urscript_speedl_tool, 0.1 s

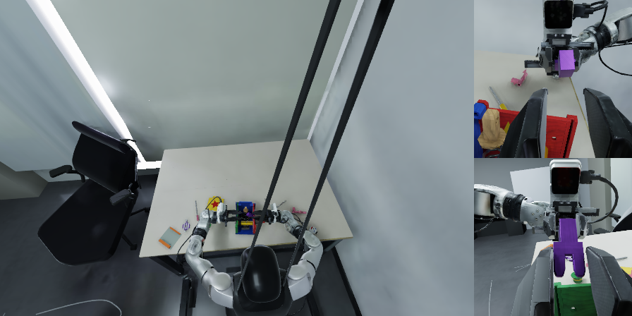R 70 913 395, -98 -21 -1, -4 12 99, 19. L -2 909 394, 100 -4 2, 1 -13 -99, 24. Camera 1094, -1 76 65, 100 2 0

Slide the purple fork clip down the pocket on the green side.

speedl(in_tool([0.000, 0.000, 0.000, 0.00, 0.00, 0.00]), a=5) # right
rq_move(241) # right
speedl(in_tool([-0.002, -0.001, 0.051, -0.02, -0.02, 0.01]), a=5) # left
rq_move(183) # left
